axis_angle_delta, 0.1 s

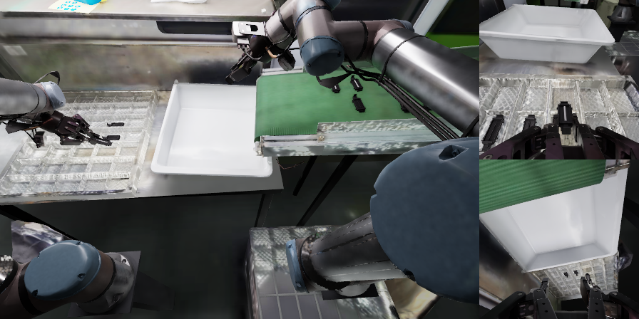R 484 -27 345, 22 60 -77, -94 35 0, 50. L 468 487 87, 0 -68 -73, -100 0 0, 22. Camera -112 -1 749, 58 -6 -81, -6 -100 3

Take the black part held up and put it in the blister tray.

right rotation: -0.51 -0.21 0.83 0.1; gripper: 5.0
left position: 0.0 0.4 -0.6; rotation: 0.31 0.01 0.95 0.1; gripper: 0.0
